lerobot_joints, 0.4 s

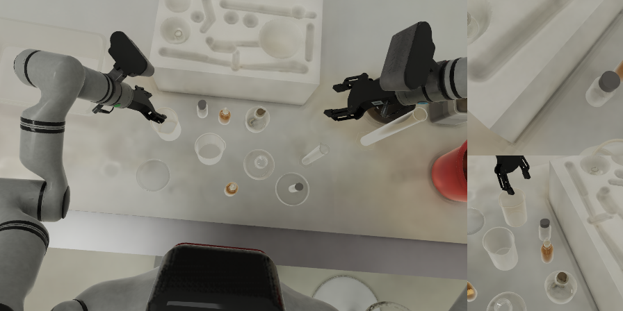R joints 47 67 -91 -67 -87 -96 125, 408 -212 294, 15 47 -87, 96 -29 1, 53. L joints -39 -109 71 77 144 98 -143, 412 199 122, 22 -26 -94, -77 -64 0, 66. Camera 154 12 854, 20 -4 -98, 9 -99 6
{"right_j1.pos": 47.0, "right_j2.pos": 67.1, "right_j3.pos": -90.7, "right_j4.pos": -67.4, "right_j5.pos": -87.1, "right_j6.pos": -96.4, "right_j7.pos": 124.8, "right_grip.pos": 81, "left_j1.pos": -38.5, "left_j2.pos": -109.0, "left_j3.pos": 71.2, "left_j4.pos": 77.5, "left_j5.pos": 144.3, "left_j6.pos": 98.2, "left_j7.pos": -143.2, "left_grip.pos": 100}

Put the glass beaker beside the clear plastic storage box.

{"right_j1.pos": 47.0, "right_j2.pos": 67.1, "right_j3.pos": -90.7, "right_j4.pos": -67.4, "right_j5.pos": -87.1, "right_j6.pos": -96.4, "right_j7.pos": 124.8, "right_grip.pos": 82, "left_j1.pos": -37.8, "left_j2.pos": -110.4, "left_j3.pos": 71.1, "left_j4.pos": 76.3, "left_j5.pos": 145.6, "left_j6.pos": 96.2, "left_j7.pos": -141.8, "left_grip.pos": 100}
